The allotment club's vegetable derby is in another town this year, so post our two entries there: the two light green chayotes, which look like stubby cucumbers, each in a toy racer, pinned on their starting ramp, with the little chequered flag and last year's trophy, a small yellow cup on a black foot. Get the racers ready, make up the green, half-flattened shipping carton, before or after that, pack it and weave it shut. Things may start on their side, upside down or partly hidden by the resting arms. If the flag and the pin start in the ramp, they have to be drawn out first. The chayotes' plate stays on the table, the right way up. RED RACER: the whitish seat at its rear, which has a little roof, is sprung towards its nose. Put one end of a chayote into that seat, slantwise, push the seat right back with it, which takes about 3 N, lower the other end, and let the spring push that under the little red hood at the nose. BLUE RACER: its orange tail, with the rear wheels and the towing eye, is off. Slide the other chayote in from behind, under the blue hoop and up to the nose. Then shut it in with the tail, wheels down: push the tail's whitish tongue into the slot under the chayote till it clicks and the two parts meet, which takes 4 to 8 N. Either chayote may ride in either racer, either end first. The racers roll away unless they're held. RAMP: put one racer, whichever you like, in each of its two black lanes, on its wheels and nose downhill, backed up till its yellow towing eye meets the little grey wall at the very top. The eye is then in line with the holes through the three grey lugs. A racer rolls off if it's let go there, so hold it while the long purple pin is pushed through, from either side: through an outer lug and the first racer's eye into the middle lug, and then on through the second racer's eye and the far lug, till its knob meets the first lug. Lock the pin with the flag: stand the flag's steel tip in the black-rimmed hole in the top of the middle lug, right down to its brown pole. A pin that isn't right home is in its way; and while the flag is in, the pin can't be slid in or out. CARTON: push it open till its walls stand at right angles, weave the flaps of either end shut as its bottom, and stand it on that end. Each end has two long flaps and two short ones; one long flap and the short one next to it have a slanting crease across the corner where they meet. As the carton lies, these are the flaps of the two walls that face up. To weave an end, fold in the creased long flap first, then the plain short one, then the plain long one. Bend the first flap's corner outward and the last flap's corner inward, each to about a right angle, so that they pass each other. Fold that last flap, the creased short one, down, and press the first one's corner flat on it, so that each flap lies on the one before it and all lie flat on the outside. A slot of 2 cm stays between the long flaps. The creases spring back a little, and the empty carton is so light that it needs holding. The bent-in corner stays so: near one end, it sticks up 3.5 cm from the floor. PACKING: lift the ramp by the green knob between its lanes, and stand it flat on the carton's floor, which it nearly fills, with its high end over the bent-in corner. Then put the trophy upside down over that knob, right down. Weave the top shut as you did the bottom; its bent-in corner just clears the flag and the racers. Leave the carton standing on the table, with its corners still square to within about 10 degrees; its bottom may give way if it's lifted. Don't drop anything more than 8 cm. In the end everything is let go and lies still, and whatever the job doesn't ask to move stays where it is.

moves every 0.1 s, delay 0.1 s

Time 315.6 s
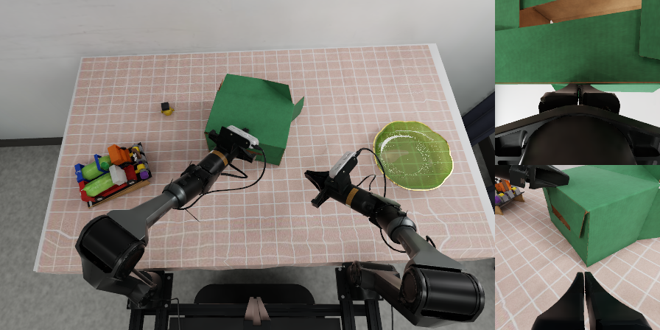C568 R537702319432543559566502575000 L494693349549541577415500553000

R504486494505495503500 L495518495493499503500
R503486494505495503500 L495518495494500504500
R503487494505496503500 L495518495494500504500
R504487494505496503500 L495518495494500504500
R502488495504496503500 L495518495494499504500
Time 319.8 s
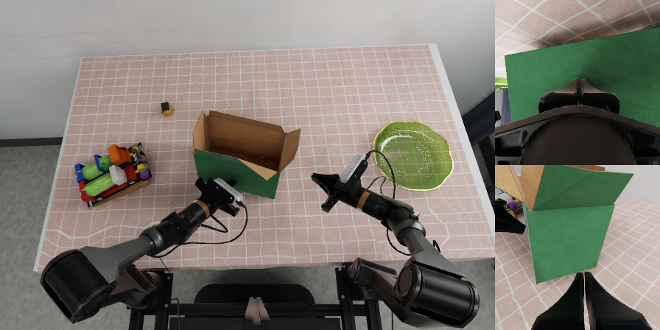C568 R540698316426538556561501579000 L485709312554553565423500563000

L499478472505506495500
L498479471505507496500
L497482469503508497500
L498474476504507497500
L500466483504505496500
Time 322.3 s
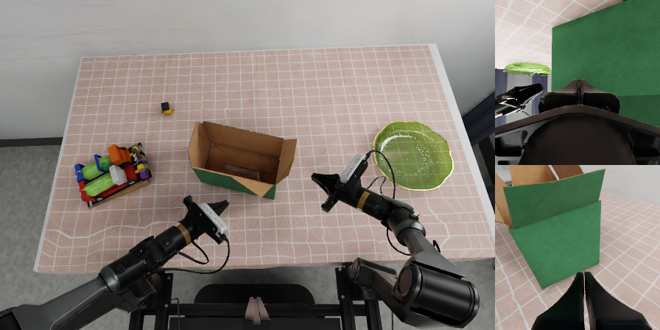C568 R540698316426538556561501579000 L481695295564548560432499573000

L504483503504500495500
L504483503504500495500
L504483504504500495500
L504483504504500495500
L504483503504500495500
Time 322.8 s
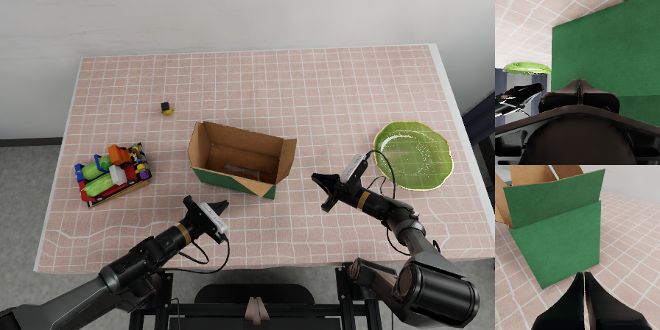C568 R540698316426538556561501579000 L481695295564548560432500573000

L504483503505500495500
L504483504505500496500
R502492504507503496514 L500476504510502501514
R505484507514507493510 L496469503515504505512
R507479511518510491516 L492465503519506509520
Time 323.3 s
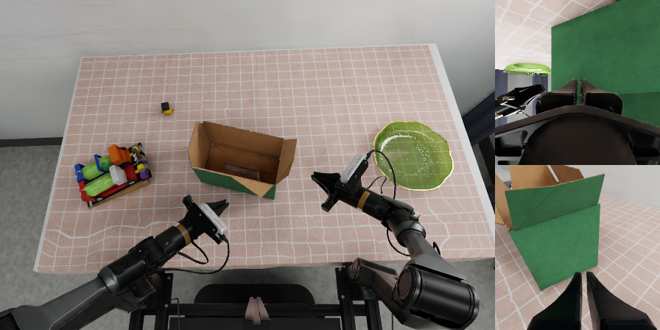C568 R540696317428536559562496578008 L481693295564547560433496574008

R509480513519512490509 L491464504520506511512
R510479515518512489516 L490466504520506513518
R510477516518513489511 L490467504519507514512
R508474520516514490515 L490469505518506514518
R507470524514515490511 L491471505516506514513
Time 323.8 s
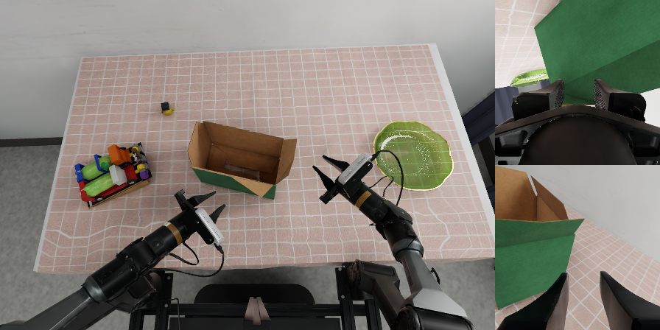C568 R543685322442526577569465564033 L476685295561547564444467576037

R507474521510513492506 L493475505513505510506
R502475523504512493500 L495477505511504508500
R497475525500511493500 L496478505510504507500
R493473528498512493500 L496477505510504508500
R496483522496510495500 L498479504508503505500
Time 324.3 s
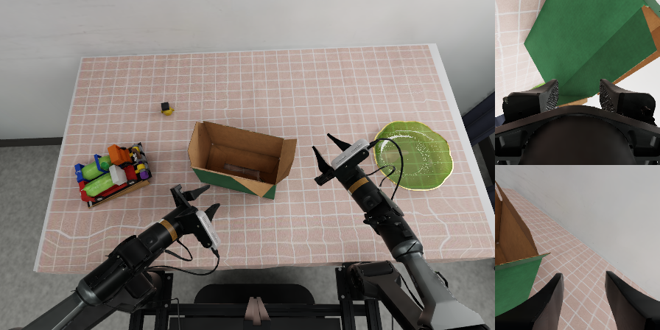C568 R542671332457520588572450547041 L473681297556550566459447574047

R489491521489507496500 L497479506508504506500
R481494522483504497500 L496479507508504508500
R478495521483503496500 L497480508508504509500
R477499517481500497500 L497481509508504512500
R482504510485498499500 L498483508507503508500
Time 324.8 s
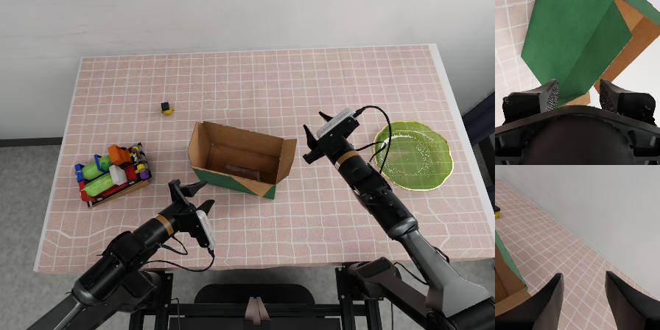C568 R535663342464533587574453548041 L471678298553552567471437572047

R474504509482494499500 L497485510507504511500
R479505505486495500500 L499487508505503507500
R474505505484491500500 L498487511505504511500
R468507504482488501500 L498487514506505514500
R460507503480484503500 L497487517506507518500
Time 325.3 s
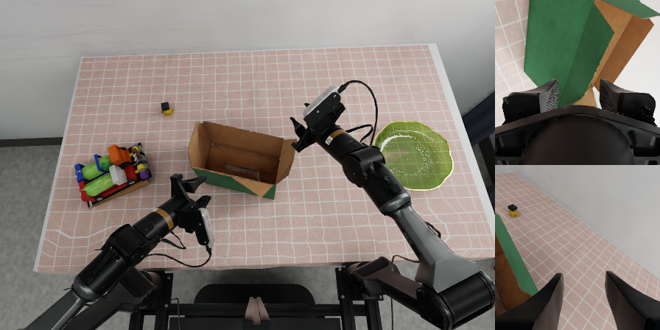C568 R526662346458549576571465561041 L470676301547558566487430571047

R460508501480482504500 L496488518505507520500
R462509499483481504500 L501498525504507517500
R463509497484480505500 L506507531504505514500
R474508496489486503500 L507505526504504508500
R475508495490485504500 L511505527505502502500
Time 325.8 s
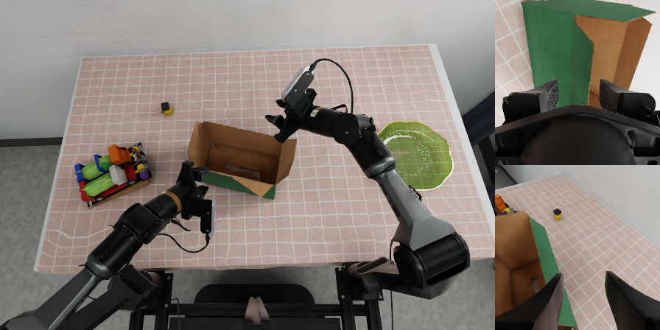C568 R510663347438559551555487582041 L469681308535570562512431571047

R472508494490483506500 L515505529506501498500
R466509492489479508500 L513499524506501496500
R463510490488478509500 L509493515506500496500
R465519492490483506500 L505490508505500497500
R468527494491488503500 L504489506504500497500
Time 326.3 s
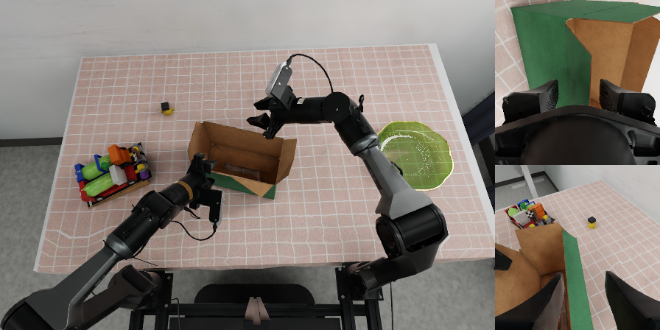C568 R497666346422557528535502594041 L472686315534570562516430570047

R469533495492491501500 L504490505504500497500
R478525494494493500500 L504490505504500497500
R476522497496496500500 L504490505504500497500
R472521500498497500500 L504490505504500497500
R479516506499499501489 L504492503504500497487
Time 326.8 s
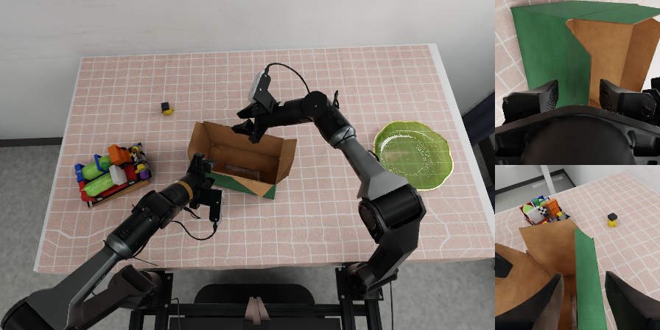C568 R486676346419557516526510596041 L472686315534570563515430570047

R490511509499499500489 L503495501503500497487
R499505511499499500482 L502498498503501498479
R503502513499499500487 L502499496503501498485
R505504512498499500484 L502499496503501498481
R506507513498500499490 L501501494502500498487
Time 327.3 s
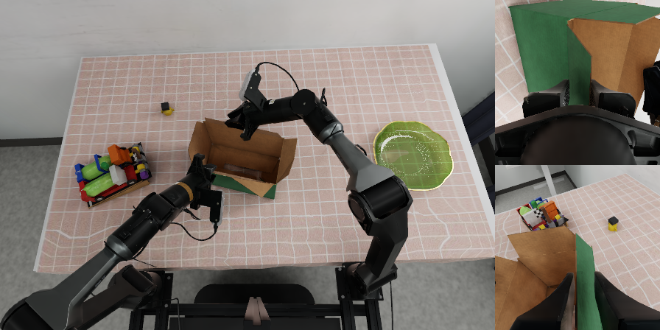C568 R481678350418556515525510596016 L472686315535568564514429569017

R505508509498500499488 L501500495501500499487
R504507504498500499493 L501499497501500499493
R503506501 L501496499
R503507501 L501496499
R504507501 L501496499
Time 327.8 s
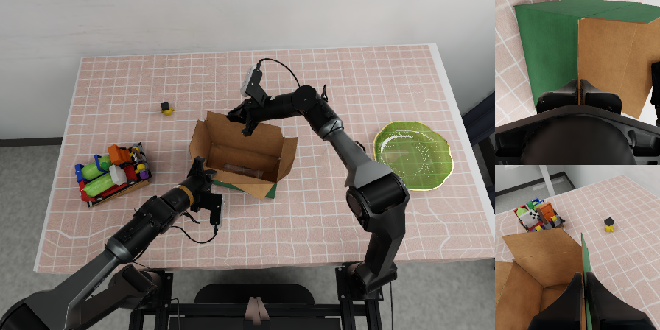C568 R482678352418555516525510596003 L472688314535568564515429568003

R504506501 L501496499
R503506500 L501496499
R503507500 L501496499
R503507500 L501496499
R499506503 L495496502
R495506505 L488496505
R496506504 L490496505
R496506504 L490496505
R496506504 L489496505
R495506504 L488496506
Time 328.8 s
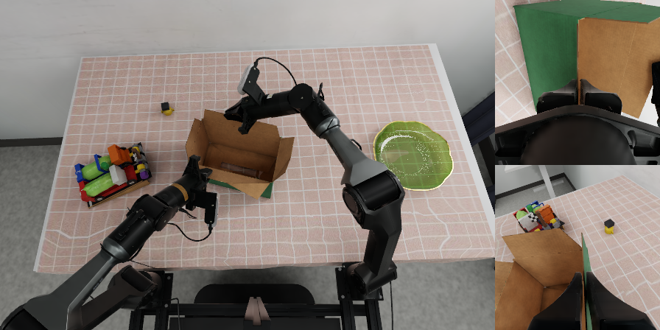C568 R480678354418555515526512596003 L469688315535569564516429568003

R498506503 L492497504
R498506502 L493496504
R498506502 L492497504
R497506502 L491497504
R497506502 L490497504
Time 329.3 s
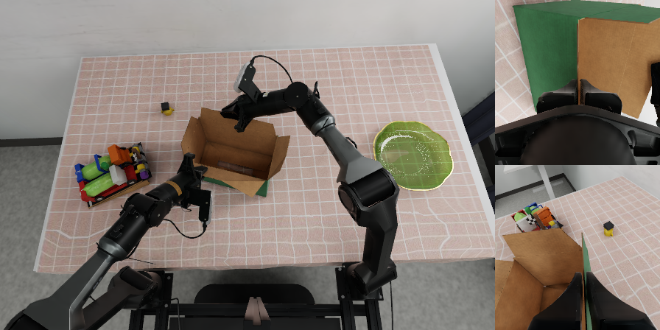C568 R477678355418555516526512596003 L466688317536568564516428568003

R498506502 L491497504
R499506501 L494496503
R501506500 L496496502
R502506499 L498497501
R503506499 L498497501
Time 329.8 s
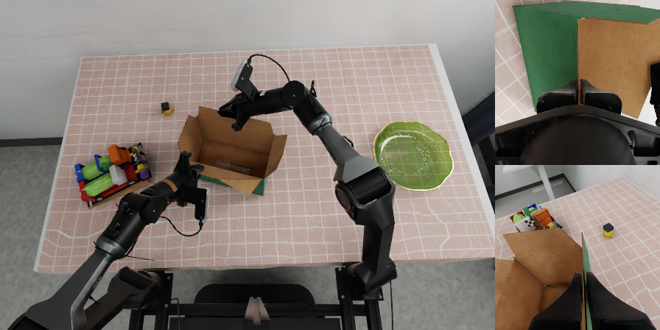C568 R476678356418555516526512596003 L464688317536568564516428568003

R503506499499498498530 L498496501501499498530
R503506499499498498530 L498497501501499498530
R503507499499498498520 L499497501501499499520
R503507498499498498500 L499497501
R503506498 L499496502
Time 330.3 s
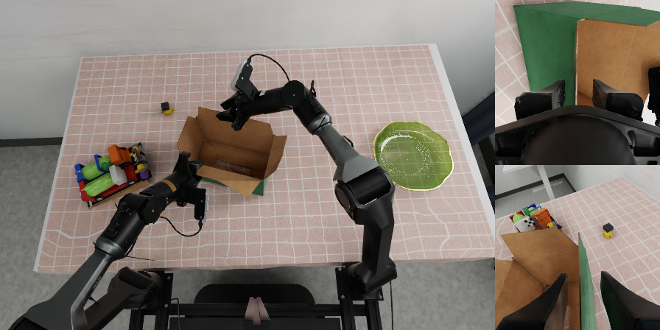C568 R476679356418555516526511596032 L463688317536568564515428568031

R503505498 L499496502
R503506498 L499496502
R503506498 L499496502
R503505498 L499496502
R503506498 L499496502
R503505498 L499496502
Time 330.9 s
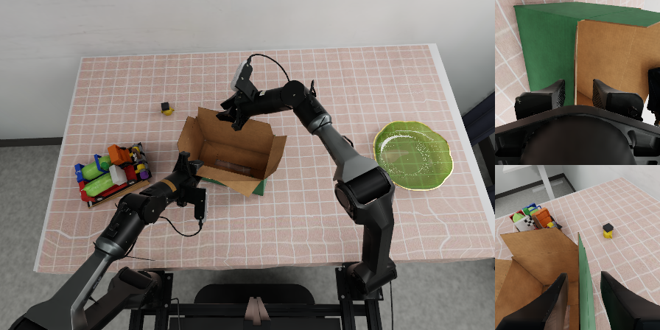C568 R476679356418555516526511596032 L463688317536568564514428568031

R503506498 L499496502
R503505498 L500496501
R503505498 L500497501
R503506498 L500497501
R503505498 L500497502
R503505498 L500497502
R503505498 L499497502
R503505498 L500497502
R503505498 L500497502
R503505499 L500497501
R502503499 L500497501
L500497502
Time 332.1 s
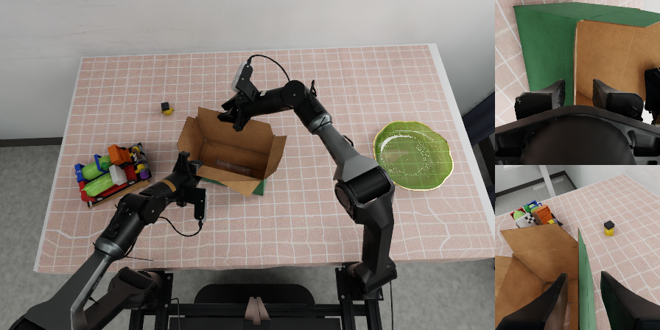C568 R477680356418556514525512596032 L463687317536568564514428568031

L500497502
L500497502
R517490497 L492483488
R533479495 L485470474
R542473492501502500500 L480469474499496498500
R541470489502503500500 L480475482498493496500
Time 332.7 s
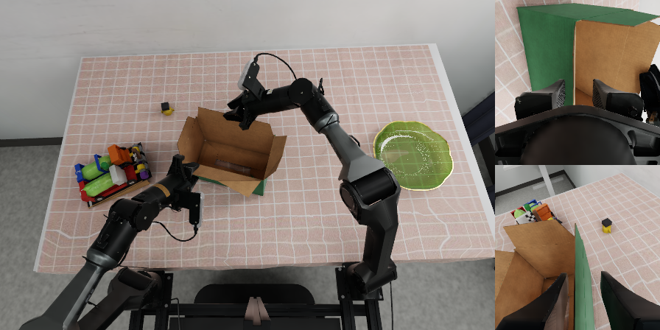C568 R483677356419556515526512596032 L460682313536567565514427567031

R538473487502503501500 L480480489498490494500
R526482490 L486485494499492496500
R526485487501503501500 L488488498499491495500
R528485482502505502500 L486490502499489494500
R532482479503507503500 L483490504498487492500
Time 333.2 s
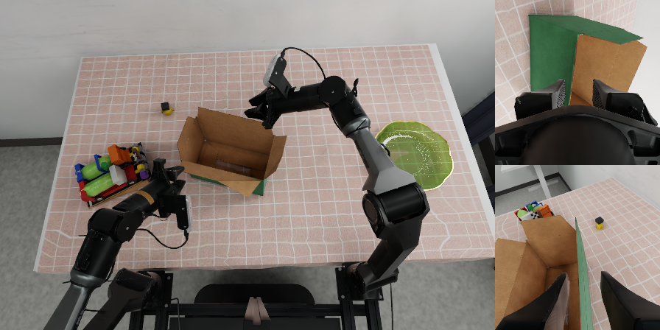C568 R497668351420556519530510595032 L453677309532567567501429570031

R524483486503506503500 L488491503499490494500
R524485486503507503514 L489491503499490494500
R527488483503507503514 L488491503499489493500
R532489478504509503507 L484491504499487492500
R524490484504507503500 L488492503500491494500
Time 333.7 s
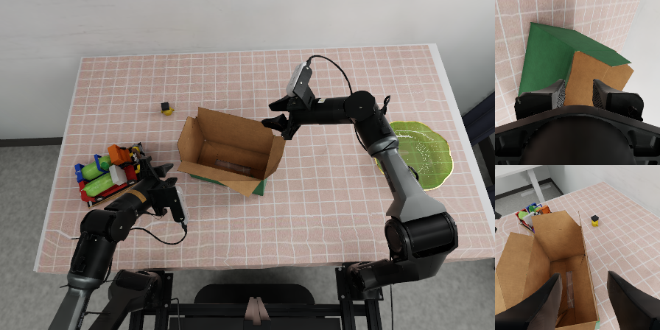C568 R509663343420554527537507593045 L447675310526566570483432571031

R523493482504507503514 L488492503500491494500
R525496478503508503513 L488491503499489493500
R530498473504510503506 L486491503499487491500
R522497481503508502500 L490492503499490493500
R521500480504508502500 L488493503499490494506
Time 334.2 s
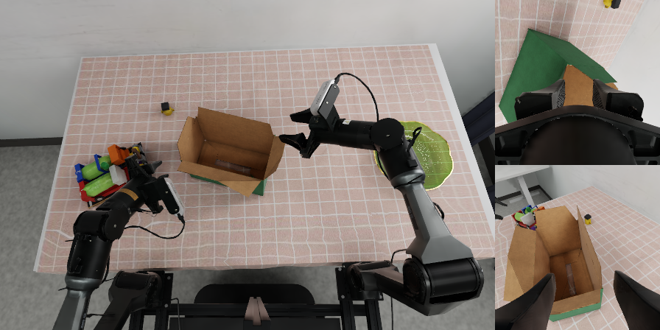C568 R519661333422551538545504589058 L441674312520566572466435568031

R522505477504509502500 L486493503499488493506
R526508471504510502500 L483494504499487493500
R518505480503507502500 L488495503499490495500
R509501490502504502500 L484495504499488493500
R503500498 L479496505498484491500
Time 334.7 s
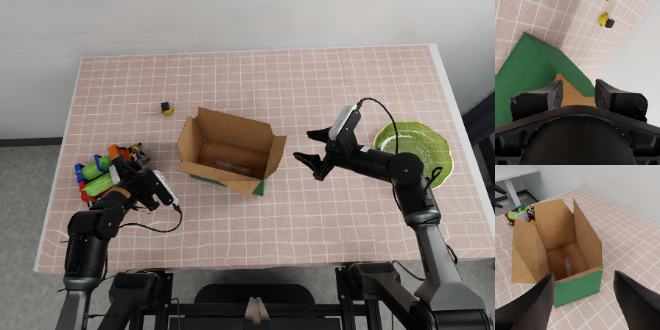C568 R528662323426548547554500584058 L436673313514566574450440563036

L474498506497480489500
L475499507497479487500
L474501507497478488500
L473504507497478488500
L472505507497478488500
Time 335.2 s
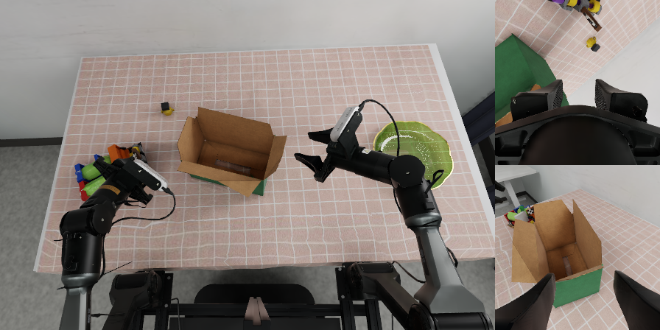C568 R528663323426547548554500584058 L426673314503567574426451547036

L471506508497478488500
L471507509498478488500
L471508509498478489500
L471509509498478489500
L471511510499477489500
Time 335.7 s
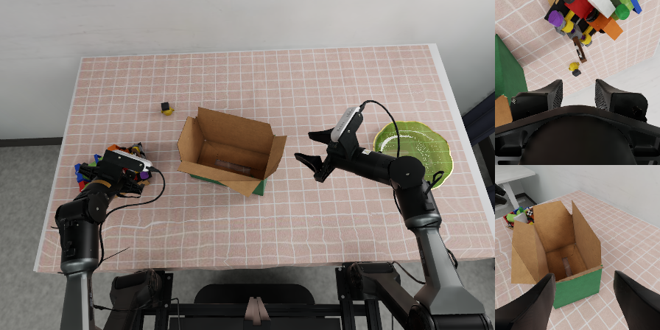C568 R528662323426546549555500584058 L415678316492573568408468524036

L471512510499477489500
L470514510499478489500
L470515509499478489500
L470515510499478489500
L472514510499479490500
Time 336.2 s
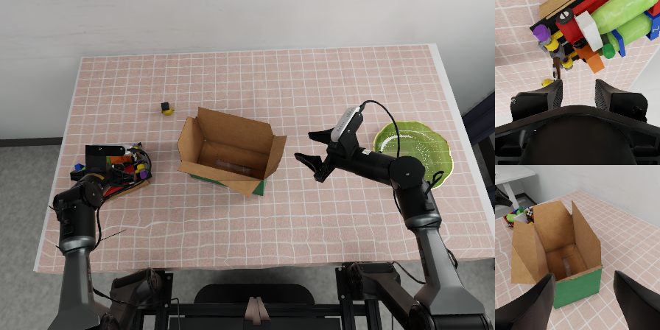C568 R528662323426546549555500584058 L404687318484579559401485494036

L475512509499482492500
L479510508500485494500
L485504507501491496500
L487502507501492497500
L488502507501493498500
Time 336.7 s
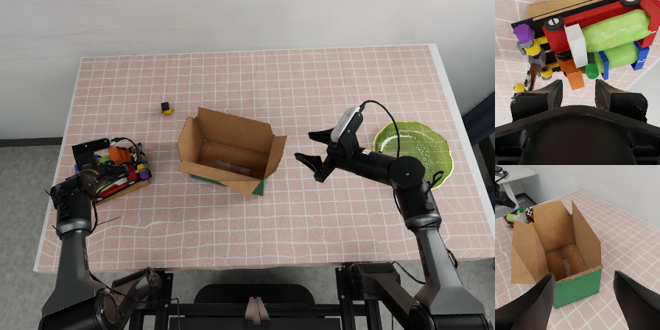C568 R528662323426546549555500584058 L396693320481583552404495473036

L489503507501493497500
L489503506501494498500
L489502506500494498500
L489501507501494498500
L489501507501494498500
